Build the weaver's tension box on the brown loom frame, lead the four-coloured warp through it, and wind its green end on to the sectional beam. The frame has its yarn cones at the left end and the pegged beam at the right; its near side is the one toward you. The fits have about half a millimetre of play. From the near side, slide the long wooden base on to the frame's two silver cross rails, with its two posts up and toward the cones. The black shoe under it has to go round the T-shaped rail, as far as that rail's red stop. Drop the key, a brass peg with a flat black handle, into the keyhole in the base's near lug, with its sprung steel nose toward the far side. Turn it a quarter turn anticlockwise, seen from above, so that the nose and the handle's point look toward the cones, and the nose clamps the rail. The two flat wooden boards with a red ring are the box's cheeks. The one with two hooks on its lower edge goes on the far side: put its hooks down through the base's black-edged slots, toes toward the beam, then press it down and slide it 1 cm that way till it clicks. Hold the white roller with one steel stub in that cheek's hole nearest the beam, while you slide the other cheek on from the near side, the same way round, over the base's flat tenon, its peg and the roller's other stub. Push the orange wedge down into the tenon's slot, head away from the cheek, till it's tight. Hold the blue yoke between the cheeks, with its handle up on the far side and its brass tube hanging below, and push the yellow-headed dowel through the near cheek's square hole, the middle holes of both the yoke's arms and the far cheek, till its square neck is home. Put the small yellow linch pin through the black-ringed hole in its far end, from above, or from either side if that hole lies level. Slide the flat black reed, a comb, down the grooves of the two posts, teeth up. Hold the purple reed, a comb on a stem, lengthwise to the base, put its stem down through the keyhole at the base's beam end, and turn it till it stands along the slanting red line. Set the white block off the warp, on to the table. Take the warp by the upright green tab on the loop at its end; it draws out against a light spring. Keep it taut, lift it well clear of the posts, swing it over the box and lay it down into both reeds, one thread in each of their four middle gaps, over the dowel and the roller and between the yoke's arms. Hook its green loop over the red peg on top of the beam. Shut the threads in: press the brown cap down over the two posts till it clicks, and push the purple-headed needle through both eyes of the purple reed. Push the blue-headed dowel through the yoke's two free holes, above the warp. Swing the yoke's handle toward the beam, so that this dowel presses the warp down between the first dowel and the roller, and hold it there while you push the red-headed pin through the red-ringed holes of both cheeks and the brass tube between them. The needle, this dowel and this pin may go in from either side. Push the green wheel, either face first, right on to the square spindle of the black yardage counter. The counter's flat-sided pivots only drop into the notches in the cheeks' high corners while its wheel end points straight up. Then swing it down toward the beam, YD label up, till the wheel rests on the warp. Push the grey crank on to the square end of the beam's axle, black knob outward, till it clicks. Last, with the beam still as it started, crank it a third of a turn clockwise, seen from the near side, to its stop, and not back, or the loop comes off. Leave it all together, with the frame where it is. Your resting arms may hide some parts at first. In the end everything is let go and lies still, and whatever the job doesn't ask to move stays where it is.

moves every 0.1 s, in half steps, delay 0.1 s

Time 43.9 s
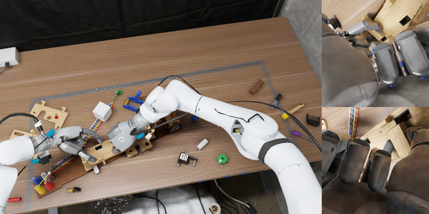C562 R463772356473587542588504548026e564685326 L443750338562566457504551586080e405695240

R503504495
R503504495
R503502495498498500513
R503500495498498500513
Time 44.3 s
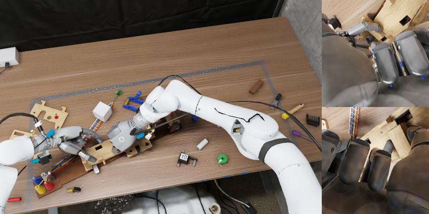C562 R463771356473587541587505548032e564685326 L443750338562566457504551586080e405695240

R503498496500500498506
R500492498
R500492498
R498494500
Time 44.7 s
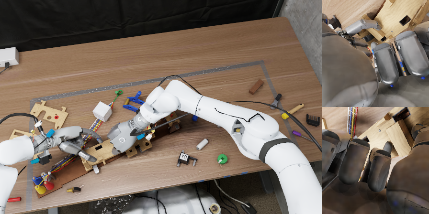C562 R464771355474587541587503548037e565685326 L443750338562566457504551586080e405695240

hold
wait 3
R504470493500502502500 L497506493505504515500
R509444486497504504500 L495512485508508530500
R515434489492514511500 L497512477509510535500
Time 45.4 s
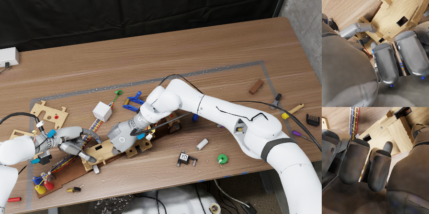C562 R464766354474588541588505547037e569686326 L442751337553574458501549587080e403693238

R518440493486526518500 L499512475509512535500
R531450498484532519520 L499512473511512535460
R539456500484532519520 L502512472511510535460
R548458504485532522510 L502514470509510535481
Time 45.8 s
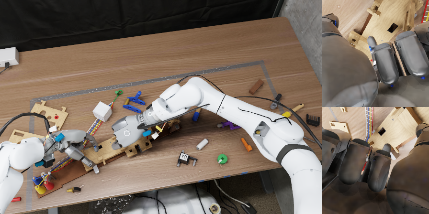C562 R469754353471588537594520527055e585690323 L441754333529588462496541591038e401687232

R554460507485532522500 L504514468509512535500e500496467
R564468509484530519500 L504512470509512535500e507510467
R565470509484530517500 L508510471508510530500
R545484507490520510500 L508506481505506517500
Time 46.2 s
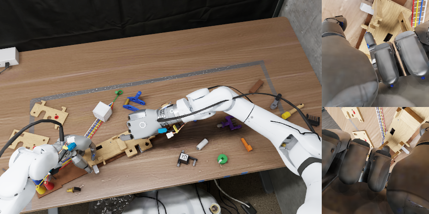C562 R480745355466588534594535503057e602696315 L440756328503594467493533594034e400685227

R547486508492518511500 L506508481505506517500e508516479
R557478510487524516500 L498510481509508526500e511522476
R553486511490520510500 L510508482507506518500
R555490509490520510500 L510508480505506517500
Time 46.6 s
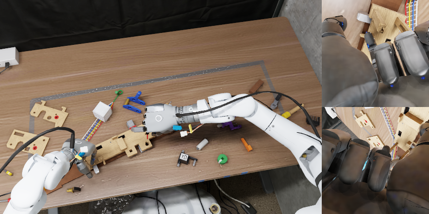C562 R490741357463587533590542488057e614696307 L441758325488595471493528596034e401686223

R559482510489522514500 L500510480507506526500
R558490514492520511500 L505512476506508522500e510518482
R559492510490520510500 L509514473504508519500e514526482
R565486509487522514500 L507514477506506522500
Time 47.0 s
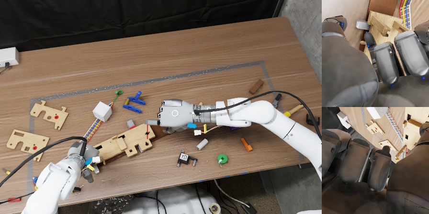C562 R500737359460586532583549472057e624694299 L439759322470593477492521597034e402687221

R563490513489520512500 L508512479504506519500
R563494513490522510500 L509516477502508519500
R567490512487524512500 L504514480505508524500e510516492
R563494511490520510500 L506514479504508521500e512522490
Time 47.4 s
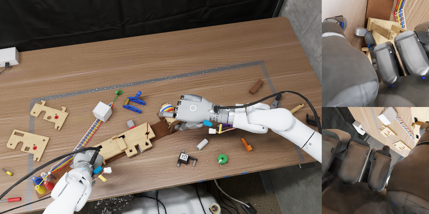C562 R513733363456584531571554455057e633689290 L438760319453587484494515599034e403689219

R565496511490520510500 L511518478504506519500
R569494512487522514500 L504518478505508524500
R563498511490520510500 L508518479502506519500
R564502509488520510500e522474462 L508516481504506519500
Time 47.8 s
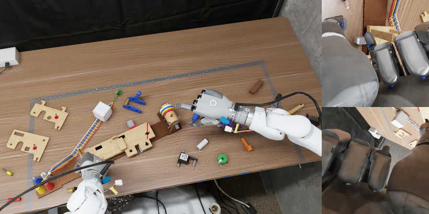C562 R525731366453583532559556442057e640681283 L438763316439578489496510599034e405692217

R567496510487522512500e521472459 L503516484507508524500
R561498512490522510500 L506518481504508519500
R563502511488522510500 L506522481502508519500
R568498508485524513500 L497520485505508526500
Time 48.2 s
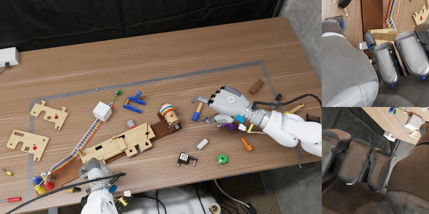C562 R537727369450580532543556429057e643675277 L437764315426567498500503600034e408697215

R554504505488518508500e510480469 L501522484502504519500
R549508502488518508500e508506459 L503522484502504519500e529532479
R550502504487520512500 L498516491505506524500e531532476
R550500506490520510500 L499522485502506519500
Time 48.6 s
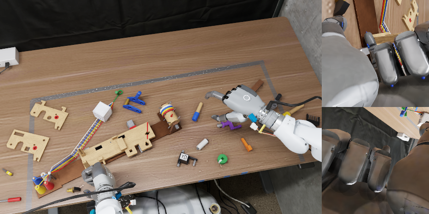C562 R547726371448579533528552420057e645673270 L436766314415553504504499600034e412702213

R530502502495510505500e501546453 L495526487503508523500
R510502500e496548469 L489524492508508532500
R501494504 L492532488502506521500e531524476
R501494504 L496532491497502505500e523514476
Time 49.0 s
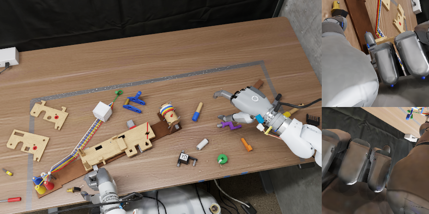C562 R551727371448579533524551417057e645679263 L434770312408537511510496599034e417705209

Re493534482 L487518495
Re492542480 L486512499502500502500
R499494504 L488512500
L488514498499500504500
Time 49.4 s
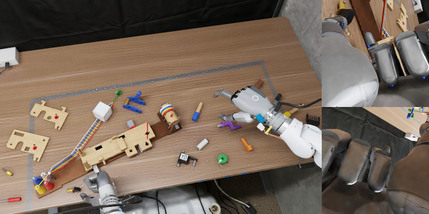C562 R551726371448578534523551417057e645683262 L432773312407536511510495599034e419707207

L490512500e515508485
Re493526486 L496508499e515508485
R500504498e494524489 L496504497
hold
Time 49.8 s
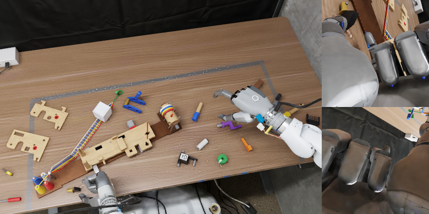C562 R551727371448578533523551417057e644685261 L430774312407535511510496599034e421708206

hold
hold
hold
hold
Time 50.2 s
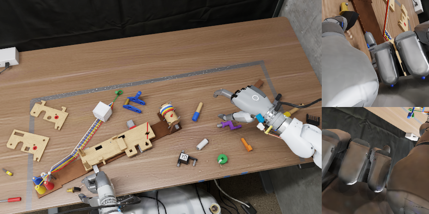C562 R551727371448578534524551417057e644686261 L430774312407535511510496599034e421708206

hold
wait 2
L489510502500498502495
L481518502500496502495
L481520504
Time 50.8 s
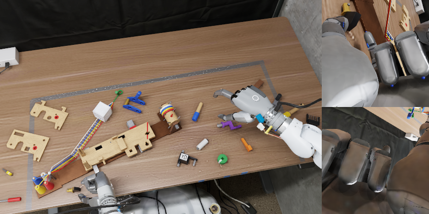C562 R551727371448579533524551417057e644686261 L428776312406534509509497600029e421708206

L489512504
L489508504
L489508504e509506494
L487510503e510506492
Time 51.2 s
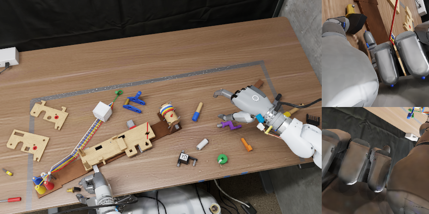C562 R551727371448579533524551417057e644686261 L426778313406534509509496600029e422709206

L486512499
L490508498
L494504499500498500491
L496506499500498500491
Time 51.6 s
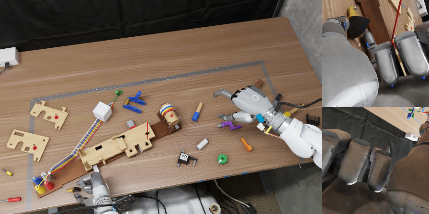C562 R551727371448579533524551417057e644686261 L425780313406534509508496600023e423709205

L496504501
L495502503
L499500504500500498481
L500500502500500498481
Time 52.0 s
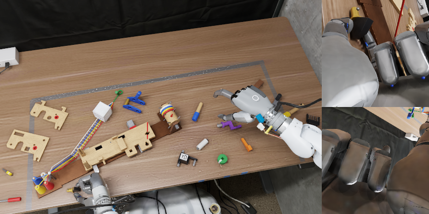C562 R551727371448579533524551417057e644686261 L424781313406534508507497600009e423709205

L500498502502500500495
L500498502502500500495
L500500500500500500495
hold
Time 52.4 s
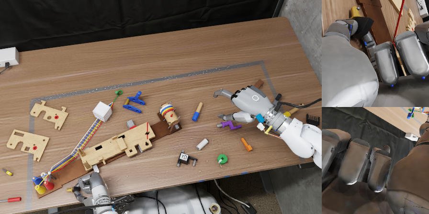C562 R551727371448579533524551417057e644686261 L424781313406534508507496600009e423709205

hold
hold
hold
R480512488495496497521 L500468500
R462524474489492494521 L500438500
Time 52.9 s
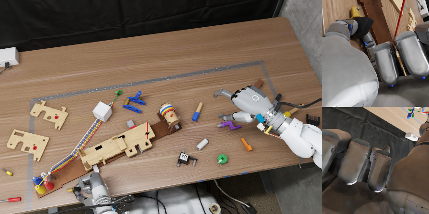C562 R550728371449579532525550417068e644686261 L424779312406534508507497600009e422708205

R470518478493492496509 L497450504
R466522477491490496500e492516509 L501454506496508491495
R455532470487488491500e489522514 L505446503488514481495
R455524470489490494500 L503434513493514486495
